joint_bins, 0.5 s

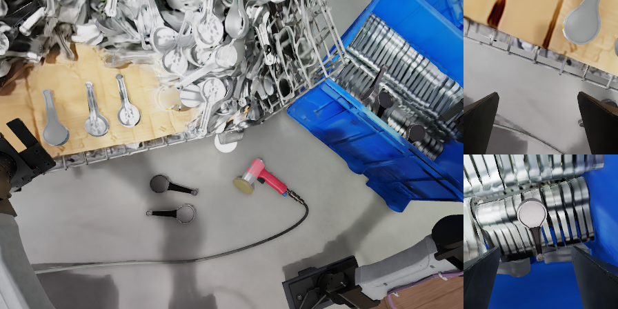R joints -51 126 121 -51 9 8, 315 -646 262, 22 -53 -82, -89 -46 5, 76. L joints 19 121 113 -51 0 0, 473 385 250, 47 17 -86, 33 -94 -1, 87. Camera 315 114 873, 12 -23 -97, -28 -94 19

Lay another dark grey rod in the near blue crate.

135 127 160 87 123 118 194 128 128 128 128 128 128 255
